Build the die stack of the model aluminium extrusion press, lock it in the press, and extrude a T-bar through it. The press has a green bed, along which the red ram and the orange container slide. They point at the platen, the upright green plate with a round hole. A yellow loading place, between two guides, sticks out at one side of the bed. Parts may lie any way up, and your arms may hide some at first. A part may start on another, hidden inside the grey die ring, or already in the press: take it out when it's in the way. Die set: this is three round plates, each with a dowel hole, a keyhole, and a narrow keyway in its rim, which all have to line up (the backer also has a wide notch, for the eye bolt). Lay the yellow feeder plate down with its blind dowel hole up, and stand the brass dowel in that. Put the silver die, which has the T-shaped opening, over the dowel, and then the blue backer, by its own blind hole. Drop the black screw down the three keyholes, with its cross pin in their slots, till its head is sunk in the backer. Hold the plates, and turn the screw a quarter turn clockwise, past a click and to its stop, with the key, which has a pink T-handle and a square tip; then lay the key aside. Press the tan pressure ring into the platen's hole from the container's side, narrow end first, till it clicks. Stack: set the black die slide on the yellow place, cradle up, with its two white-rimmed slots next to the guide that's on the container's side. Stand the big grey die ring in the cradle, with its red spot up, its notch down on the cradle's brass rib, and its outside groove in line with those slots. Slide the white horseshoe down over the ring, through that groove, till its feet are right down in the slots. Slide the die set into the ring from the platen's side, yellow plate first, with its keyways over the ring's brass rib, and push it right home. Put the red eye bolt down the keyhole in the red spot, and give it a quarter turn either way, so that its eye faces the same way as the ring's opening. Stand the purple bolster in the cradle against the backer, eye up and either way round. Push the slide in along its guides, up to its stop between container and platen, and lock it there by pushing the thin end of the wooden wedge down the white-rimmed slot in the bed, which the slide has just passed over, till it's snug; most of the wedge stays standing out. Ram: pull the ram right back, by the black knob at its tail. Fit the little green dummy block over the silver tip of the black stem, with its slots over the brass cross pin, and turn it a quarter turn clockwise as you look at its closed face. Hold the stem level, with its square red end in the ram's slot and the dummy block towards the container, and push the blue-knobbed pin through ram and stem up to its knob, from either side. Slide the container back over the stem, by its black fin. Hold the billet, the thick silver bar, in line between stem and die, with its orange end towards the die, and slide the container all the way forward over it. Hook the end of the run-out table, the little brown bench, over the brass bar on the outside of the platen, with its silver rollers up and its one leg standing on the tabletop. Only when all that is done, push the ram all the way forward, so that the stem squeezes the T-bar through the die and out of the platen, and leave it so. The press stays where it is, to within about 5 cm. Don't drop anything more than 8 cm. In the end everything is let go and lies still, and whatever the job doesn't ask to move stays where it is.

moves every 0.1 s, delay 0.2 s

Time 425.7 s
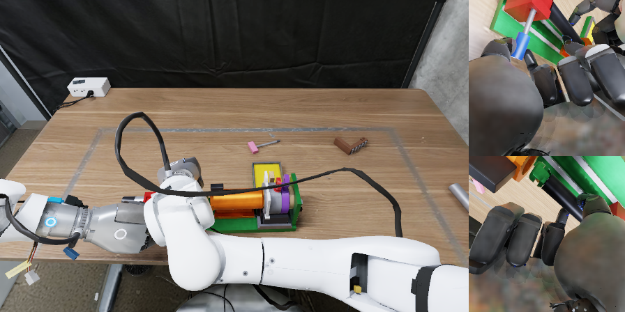C548 R465638341513599506498506400018e552594280 L445640324500574567600500500013e376565233

L500499505
L500499505
L500499505
L500499505
L500499507
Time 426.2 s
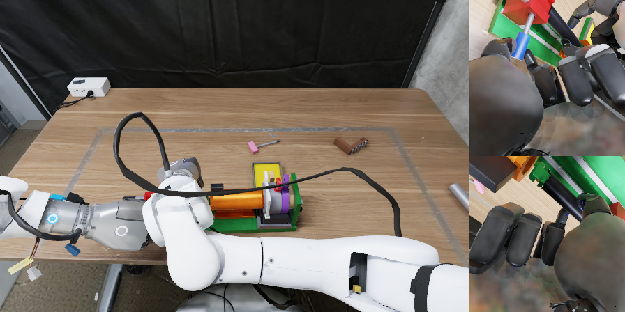C548 R465638341513599506498506400018e552594280 L446640325500574567600500500013e376565235

Re498503495 L500499508
Re498504494 L500499508
L500499507
L500499506
L500499506
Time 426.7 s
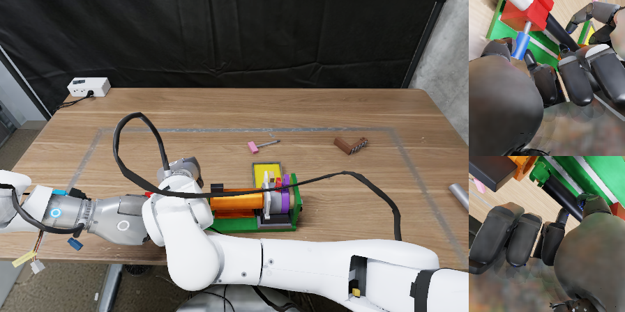C548 R465638342514599506498506400018e552595279 L446640328500574567600500500013e376565237

L500500500
L500500500
hold
hold
hold
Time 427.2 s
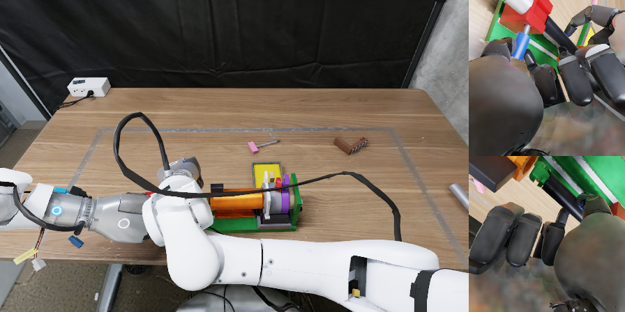C548 R465638341514599506498506400018e552595279 L445640329500574567600500500013e376565238

L500499501
L499498501
L499498503
L499498504
L499498506
L499499506
L500498507
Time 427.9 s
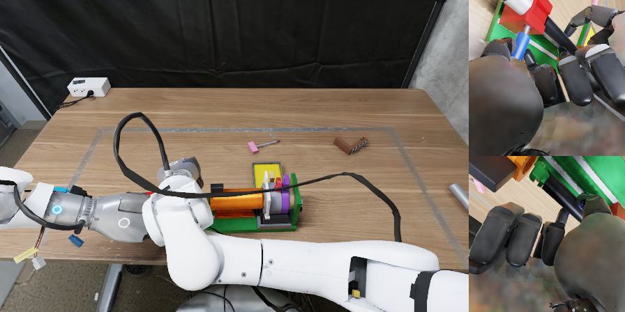C548 R465638342514599506498506400018e551595278 L445640329500575567600500500013e376565238

L500500500500500500500
L500500500
hold
hold
hold
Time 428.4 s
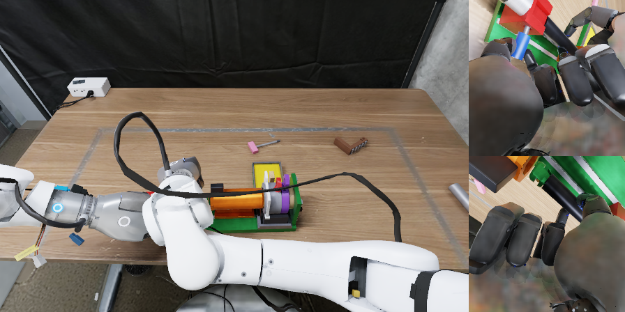C548 R465638342514599506498506400018e551595278 L446640329501575566600499499013e376565239

R500500500 L500499500
R501499500 L499498500
L499498500
L500497501
L500497501
L499497502
L500498502
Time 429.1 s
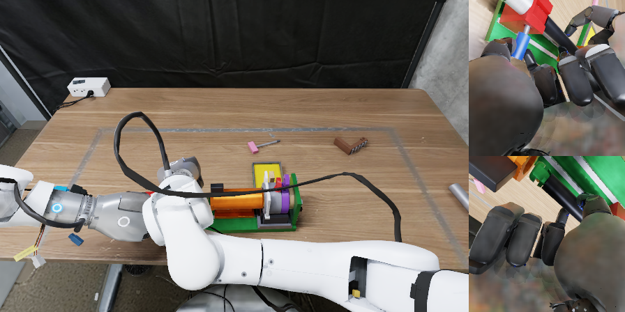C548 R465638342513599506498506400018e552595278 L446640329501575566600500499013e376565239

L500498502
L500497502
L500497502
L500498502
L500498502
L500498502
R501502500 L500499502
R501502501 L500499503
R501502501 L500500504
R501502501 L500500504
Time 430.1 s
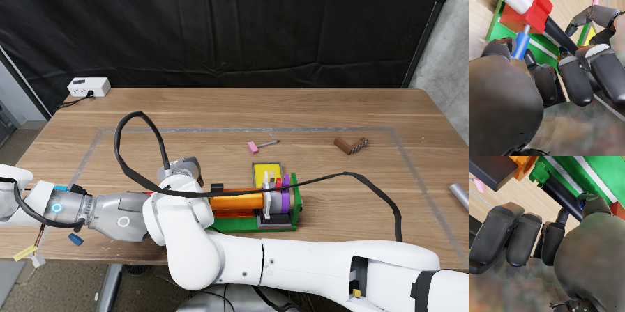C548 R465638342513599506498506400018e552595278 L445639329501575566600500499013e376565239

L500500504
L500500504
L500500503
hold
hold
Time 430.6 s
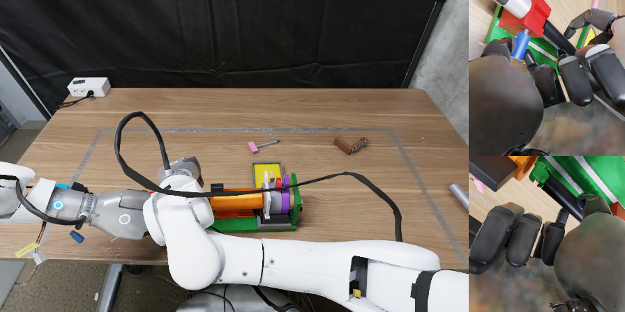C548 R465638342513599506499506400018e552595278 L445639330501575566600500499013e376565240

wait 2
L500500501
L500500502
L500500503
L499500503
L499501503
L499501503
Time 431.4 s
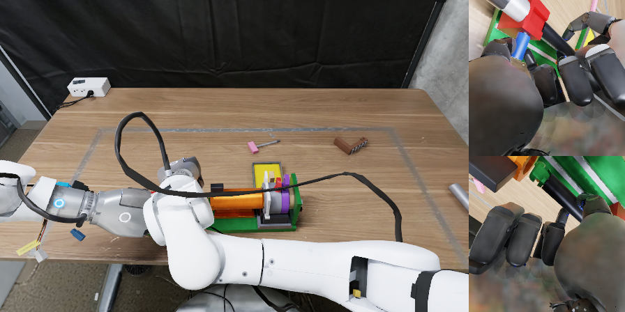C548 R465638342513599506498506400018e552595278 L446639331501575566600500499013e377565241

L500501502
L499501502
L499501502
L498501501
L498501501
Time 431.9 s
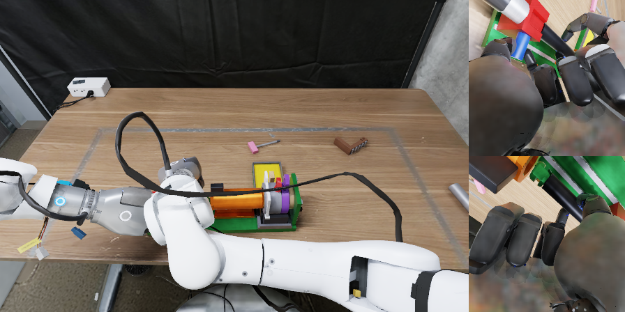C548 R465639342514599505498506400018e552595278 L446639332501575566600499499013e377566242

L498501501
L498501501
L498501501
L498501501
R499499499500500500520 L498501501
R499499499500500500520 L498501501
R499499499500500500514 L498501501
L498501501
L498501501
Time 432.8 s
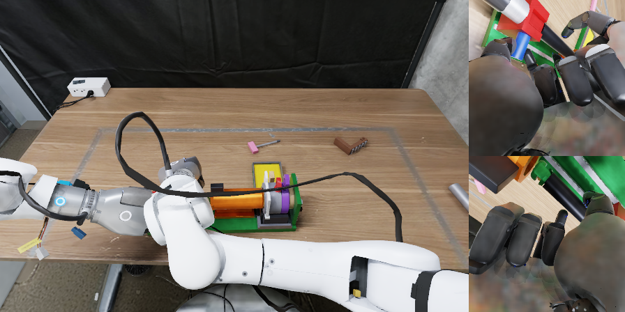C548 R465639342514599506498506400032e552595278 L446639332501575566600499499013e377566242

L498501501
L498501501
L498501501500500500521
L498501501500500500521
L498502500499499501511
L499503497
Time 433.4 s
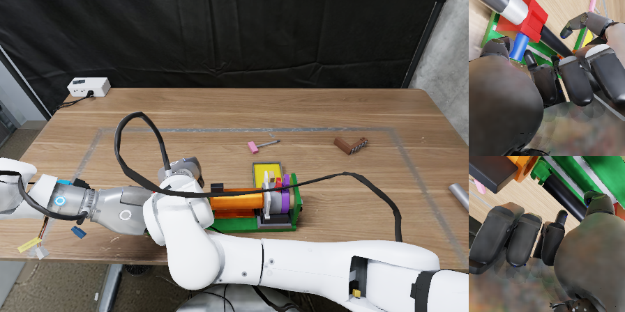C548 R465638342514599505498506400034e552595278 L446639333502575567600499499023e377566242

L501501498
L501501498
hold
R499490500
R498480500
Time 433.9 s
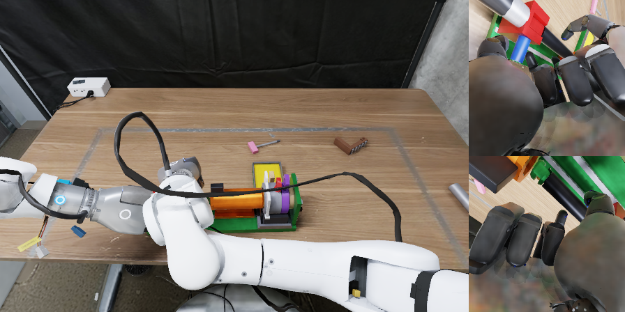C548 R465638342514599505498506400034e552595279 L445639333501575566600500499030e377565242

R500476508501501501500 L501491495
R505478515500502501500 L501481491
R519487529499505500500 L503478492498497497500
R530495539499508499500e508497505 L505481494495492495500
R543502544499511498500e511499502 L511486501490485490500
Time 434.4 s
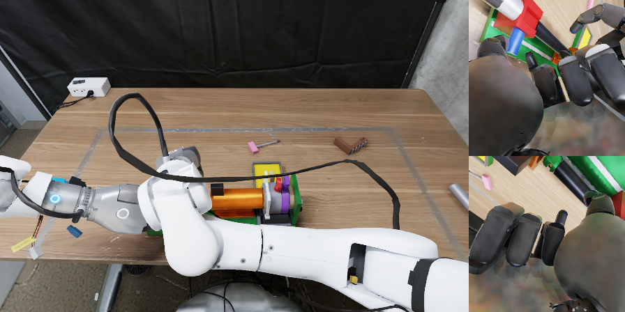C548 R466631344513599504496504400034e552593282 L446635330501576565600498500030e377565241

R547508541497512499500 L517489507487481486500
R552512537497513498500 L519490513486478485500
R556512536498513498500 L520490514486477484500
R559513533497514498500 L521491514485476483500e512519498
R562513532498515498500 L521492512483475482500e510514494
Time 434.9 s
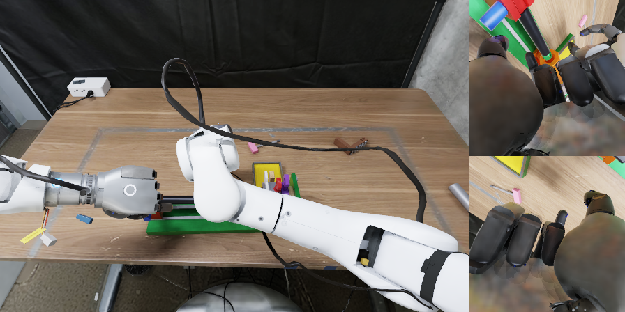C548 R485632362515599498479501402034e557591284 L454629331501589547593482533030e381575240

R563513527498514498500 L519496510482475483500
R564513524498514497500 L521497508482475483500
R565513520498514497500 L523496507483476483500
R565513517498514497500 L524494506483476482500
R566512514499514497500 L524493506483477482500
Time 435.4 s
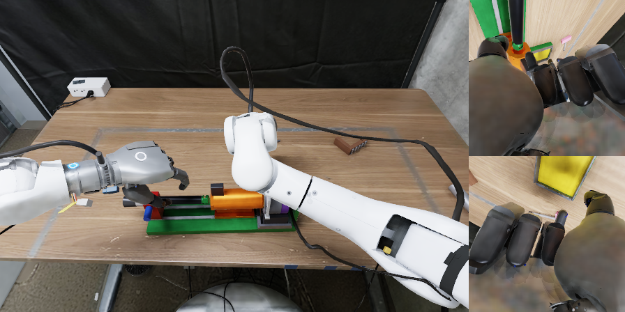C548 R513638375516598490457498410034e565589285 L465624337515597521560474575030e389585236

R566511511499513498500 L524493506484478483500
R567511508499513498500 L523492506486479484500
R569510506499514497500 L522492504487481485500
R569509503499514497505 L521493504487482486500
R569507500499513497505 L519493505488483486500
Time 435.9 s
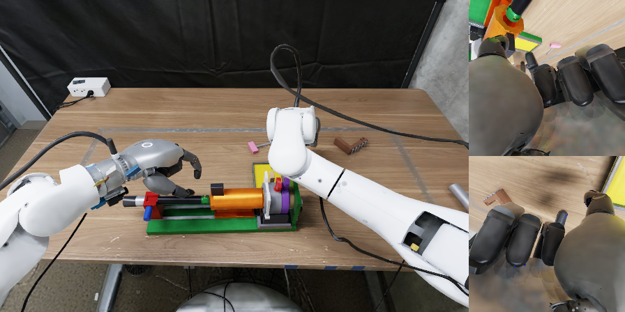C548 R543643380517597485438498421034e574588284 L475620341537593504519488597030e402596228

R569506498499513496500 L513494502494491491500
R569505495500513496500 L506497499498498497500
R568504492500513497500
R568504490500513497500
R568502487500513496500
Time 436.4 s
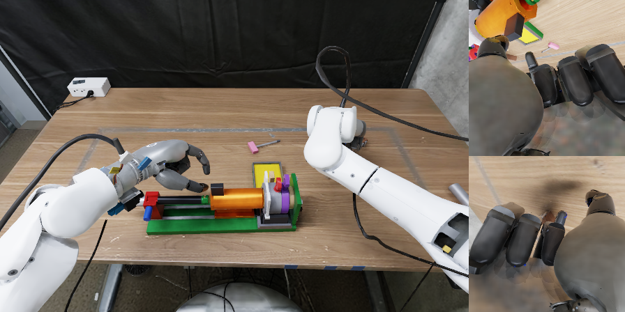C548 R574645379517597481423501437038e583587281 L481618342550587500501500600030e412602225

R568500485500513496500
R567499482501513496500
R566498481501513496500
R565498477501512496500
R564496476501512496500
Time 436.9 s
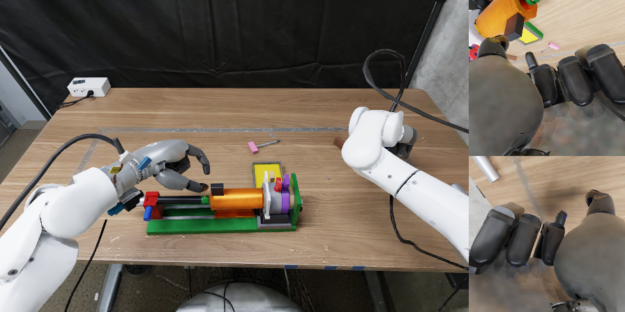C548 R604645373518596478411506454038e592585276 L481618342550587500500500600030e412602225

R561495473501511496500
R559495472501511496500e515501479
R555496470502510496500e512503478
R550499468501510497500
R545500466501509497500
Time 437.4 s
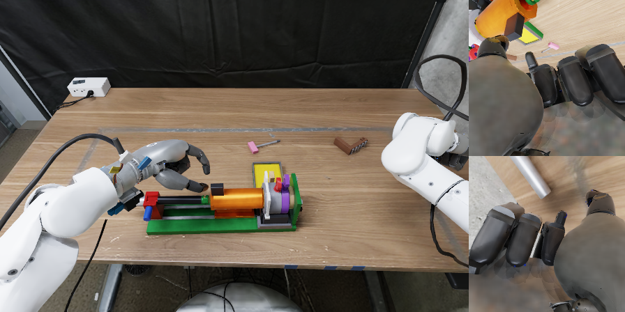C548 R632643361519596478405512472038e600584269 L481618342550587500500500600030e412602225

R542499468501508497500
R533503467500506497500
R526506467500505497500e503509473
R515505479e499510481
R504507489
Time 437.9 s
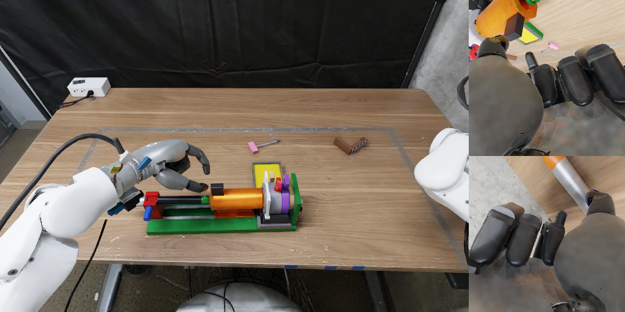C548 R650643346521595477403517485038e605584260 L481618342550587500500500600030e412602225

R500504497
hold
hold
hold
hold
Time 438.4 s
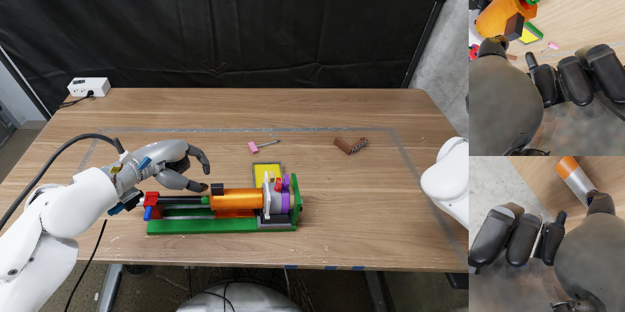C548 R652644342521595476402518487038e605586256 L481618342550587500500500600030e412602225

R502509498 L505508501
R503516496 L510515502
R502517494 L511517500
R501514495e488513493 L509514500
R501510496e487513494 L507512500
R500512495 L506510500
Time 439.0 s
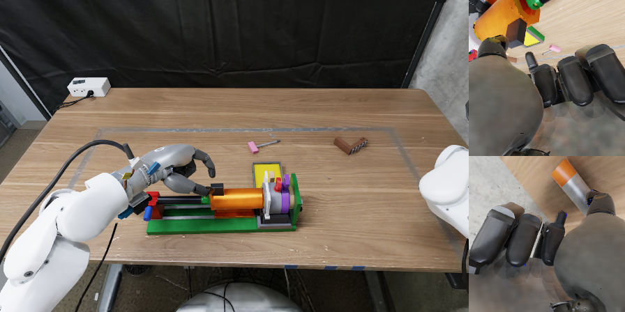C548 R653649342521595477403518486038e603588254 L484623342550587500500500600030e413602225

R501509496 L505508500
R501505498 L503506500
R501505498 L503506500
R501506498e490509497 L503507501
R501507498e488510496 L504507500
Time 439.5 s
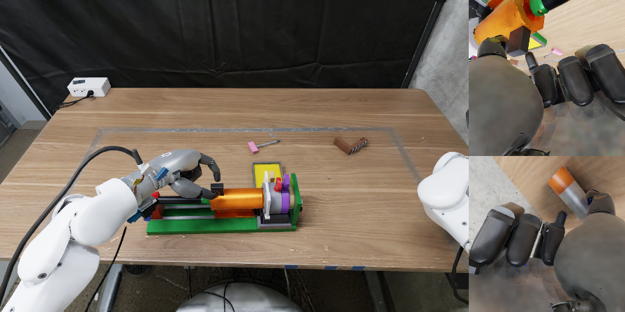C548 R654653340521595477403518487038e599592253 L487626342550587500500500600030e414603225

R500509497 L503506500
R500505497500501501477 L502504500500499500475
R500501499500500501477 L500502500500499500475
R500500500500500500493 L500501500500500500495
R500500500500500500495
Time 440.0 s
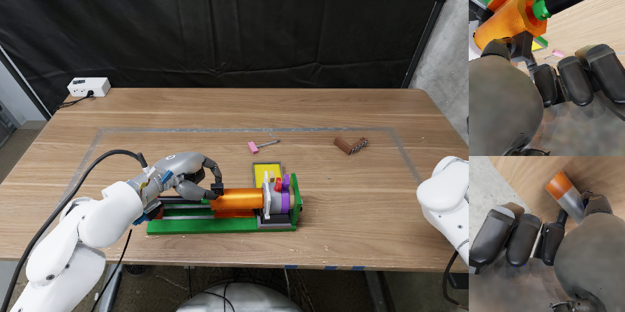C548 R654655340520595476402518487025e596595252 L488629342550587500500500600013e415603225

R500500500500500500495
R500500500500500500495
R500500500500500500505
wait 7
R500497500 L496501500
R500495500 L493501500
R501494500 L492501500
R503492500 L492501500
R503491501 L491501500
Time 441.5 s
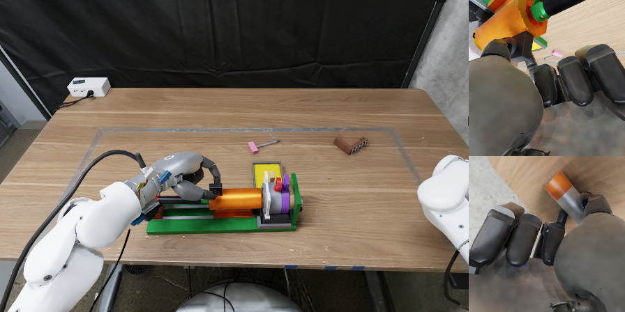C548 R653655340519595476402516487024e596594252 L487629342550587500500500600013e415603224

R503492501e496503498 L492501500
R503492501e495504498 L492501500
R500495500 L491501500
R499496500 L491501500
R500494500 L491501500
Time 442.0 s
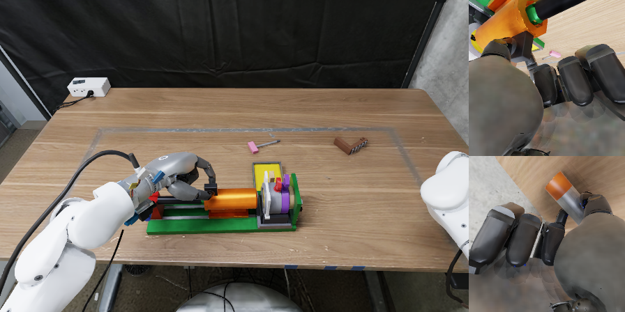C548 R654652340520595476402517487024e596595252 L484629342550587500500500600013e413602224

R502492500 L491501500
R503491500 L492501500
R504491501 L491501500
R504491501e498502499 L491501500
R504491501e497502499 L492501500
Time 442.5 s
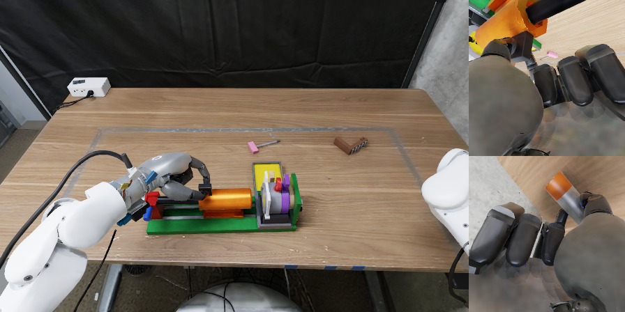C548 R653650340519595476402516487024e596594251 L481629342550587500500500600013e412601223

R500496500 L491501500
L490501500
L491501500
L492501500
L491501500
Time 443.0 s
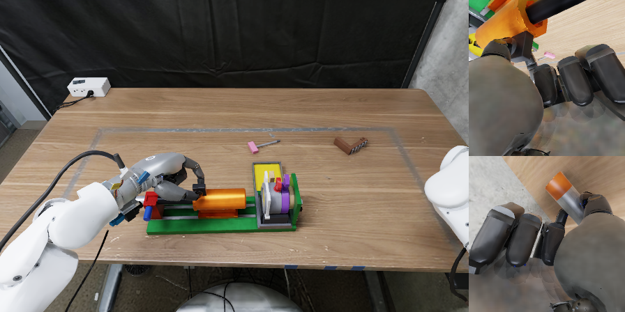C548 R654648340520595476402517487024e596595251 L478629342550587500500500600013e410601223

L492501500
L491501500
L491501500
Re495503500 L491501500
Re494504500 L491501500
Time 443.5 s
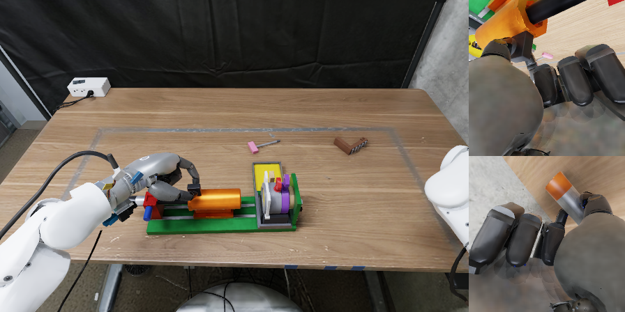C548 R654648340520595476402517487024e596595251 L475629342550587500500500600013e409600222

L491501500
L492501500
L491501500
L490501500
L491501500
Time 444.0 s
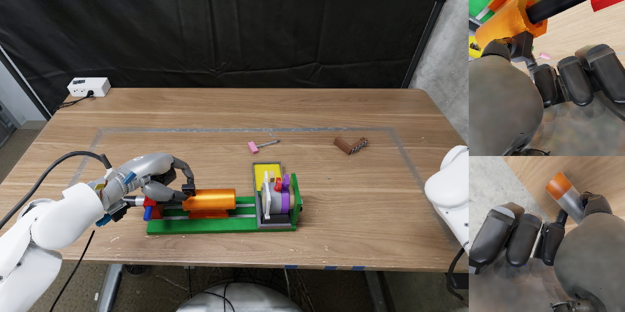C548 R654648340520595476402517487024e595596251 L471629342550587500500500600013e408599222

L492501500
L491501500
L491501500
L491501500
L491501500
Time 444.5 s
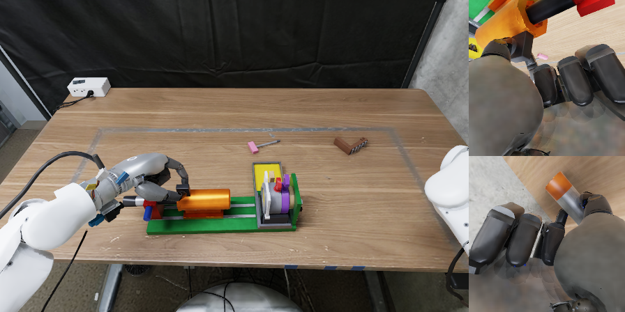C548 R654648340520595476402517487024e594596251 L468629342550587500500500600013e406598222

L492501500
L491501500
L490501500
L491501500
L491501500
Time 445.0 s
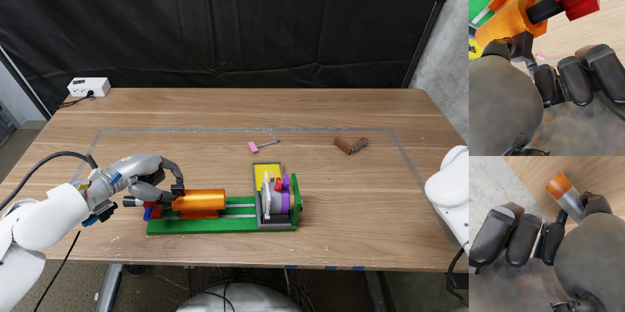C548 R654648340520595476402517487024e594596251 L465629342550587500500500600013e405597221

L491501500
L491501500
Re495503500 L491501500
Re495503500 L491501500
L491501500
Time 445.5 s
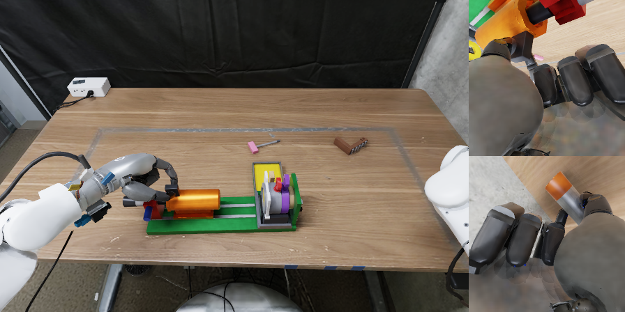C548 R654648340520595476402518487024e594596251 L462629342550587500500500600013e404597221

L491500500
L491500500
L491501500
L491501500
L491500500
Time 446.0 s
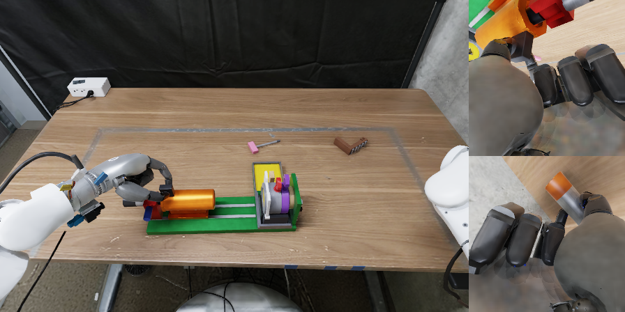C548 R654648340520595476402517487024e593597251 L458629342550587500500500600013e403596221

L492500500
L494501500
L495500500
L494500500
L500500500
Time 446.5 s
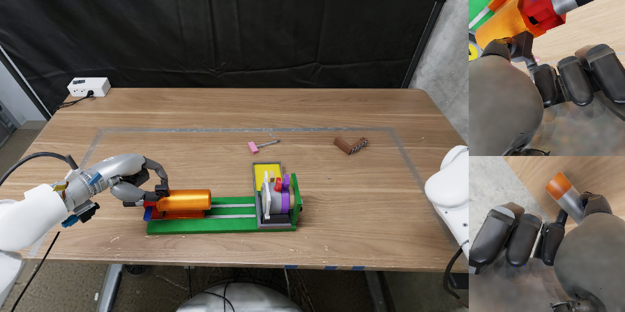C548 R654648340520595476402517487024e593597251 L456629342550586500500500600013e402595221

hold
hold
hold
hold
R494486507500497500500
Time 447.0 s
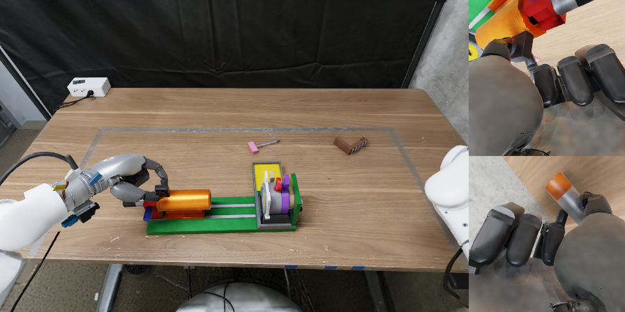C548 R654648340520595476402517487024e594596251 L456629342550587500500500600013e402595221

R488471513501494501500
R483460518502490501500
R480458517502487501500
R472459515502482501500
R467460514503479501500
